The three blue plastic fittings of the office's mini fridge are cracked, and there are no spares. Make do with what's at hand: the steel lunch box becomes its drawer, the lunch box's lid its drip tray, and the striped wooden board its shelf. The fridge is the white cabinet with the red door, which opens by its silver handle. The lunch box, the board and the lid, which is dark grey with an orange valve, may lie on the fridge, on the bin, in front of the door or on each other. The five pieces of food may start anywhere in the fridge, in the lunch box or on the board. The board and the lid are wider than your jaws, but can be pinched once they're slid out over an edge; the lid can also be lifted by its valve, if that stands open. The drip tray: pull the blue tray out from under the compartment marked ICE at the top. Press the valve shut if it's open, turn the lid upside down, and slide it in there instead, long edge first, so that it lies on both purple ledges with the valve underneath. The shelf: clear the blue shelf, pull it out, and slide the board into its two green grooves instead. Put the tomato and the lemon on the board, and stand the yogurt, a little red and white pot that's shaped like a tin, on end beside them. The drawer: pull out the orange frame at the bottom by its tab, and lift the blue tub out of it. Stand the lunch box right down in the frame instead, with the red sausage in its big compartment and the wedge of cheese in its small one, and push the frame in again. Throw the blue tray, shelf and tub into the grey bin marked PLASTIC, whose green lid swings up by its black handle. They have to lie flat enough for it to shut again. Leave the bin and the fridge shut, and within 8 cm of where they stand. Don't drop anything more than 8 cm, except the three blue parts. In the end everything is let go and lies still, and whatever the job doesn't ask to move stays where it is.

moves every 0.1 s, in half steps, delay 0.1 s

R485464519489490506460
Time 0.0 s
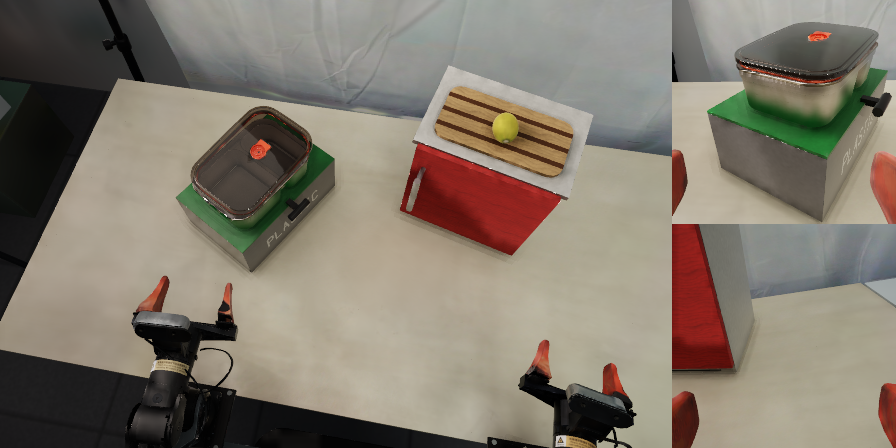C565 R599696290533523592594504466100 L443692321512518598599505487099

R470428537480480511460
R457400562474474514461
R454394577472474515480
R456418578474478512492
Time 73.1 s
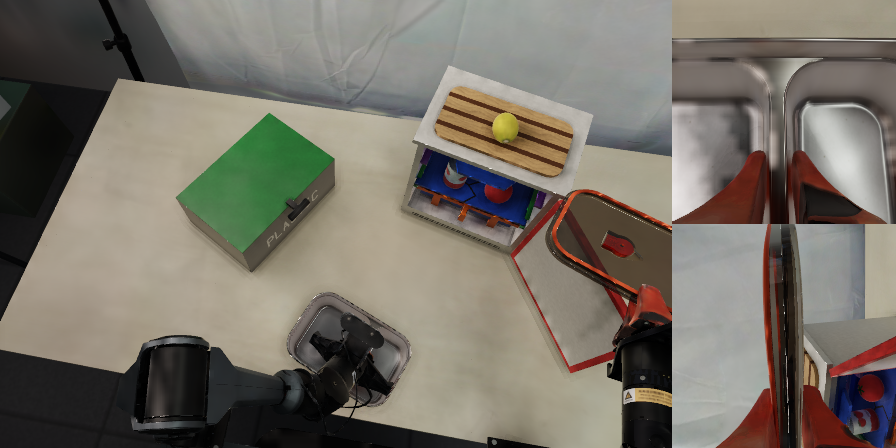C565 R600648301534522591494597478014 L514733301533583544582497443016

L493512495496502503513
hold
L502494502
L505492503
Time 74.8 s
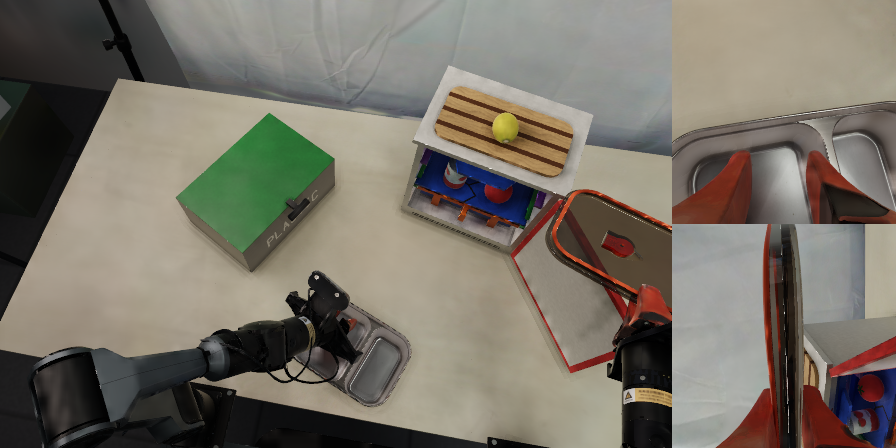C565 R600648301534522591494597478014 L506714314557573537568483429029

L525436567523500458500
L537434563521494454500
L541438564517484455500
L539446566513478457500
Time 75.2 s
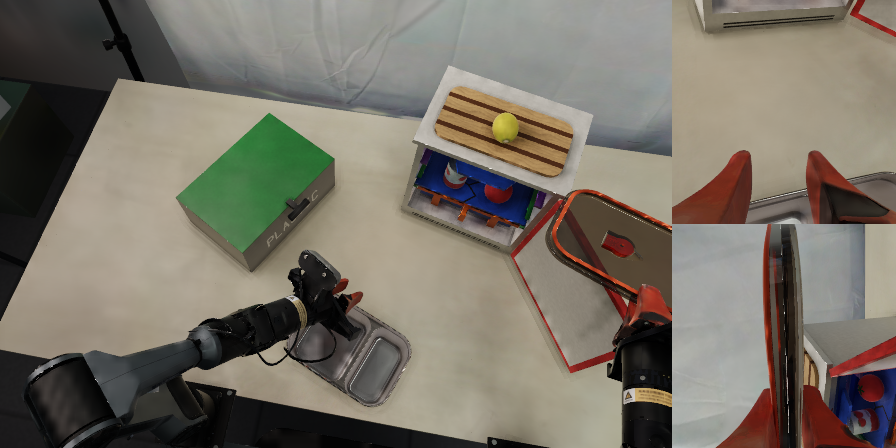C565 R600648301534522591494597478014 L511705324571554545565475428029

L532458574512468462500
L527460579513462466500
L509470582514458473500
L497478580513454482500
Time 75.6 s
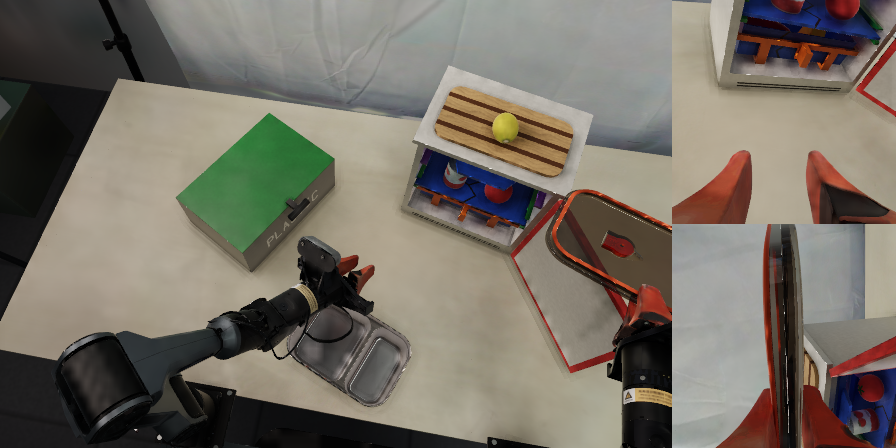C565 R600648301534522591494597478014 L515701335569539561572466440029

L480492574514452490500
L469500570513450496500
L457508562512450502500
L450512555511450508500
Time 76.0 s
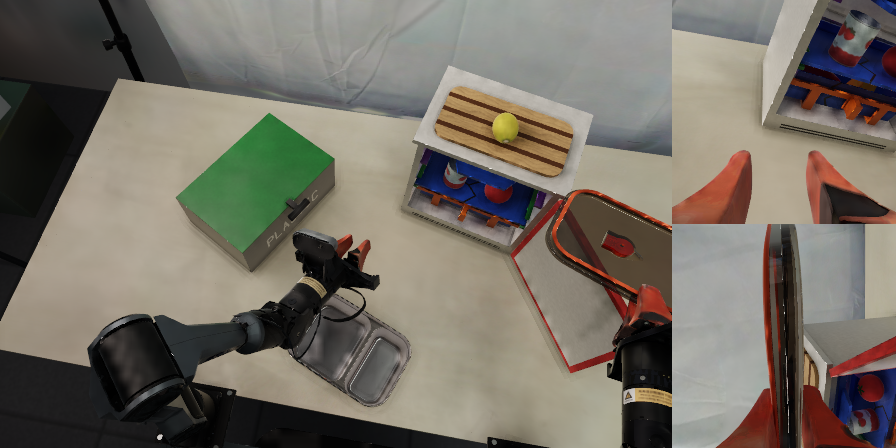C565 R600648301534522591494597478014 L510702346552533579585466459029

L443516546508452513500
L437520539507452517500
L434524527505454519500
L432526519504454522500
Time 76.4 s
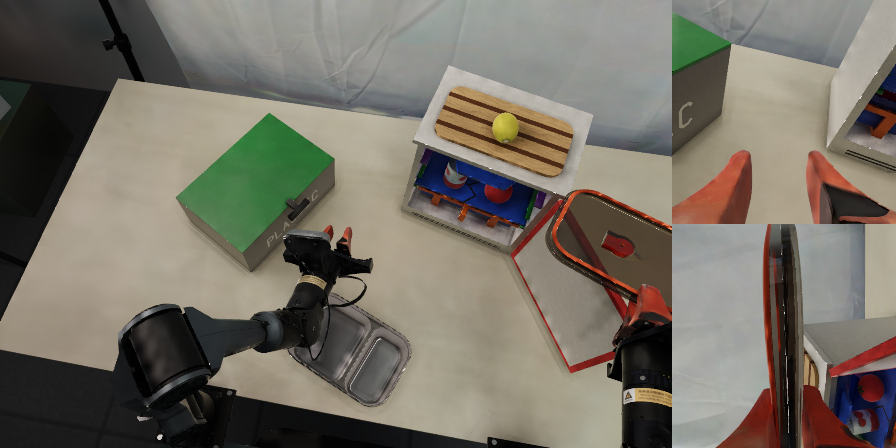C565 R600648301534522591494597478014 L501706352527535590595475481029

L435526511502458524500
L442522505500464522500
L452518502499472518500
L470508501500482512500
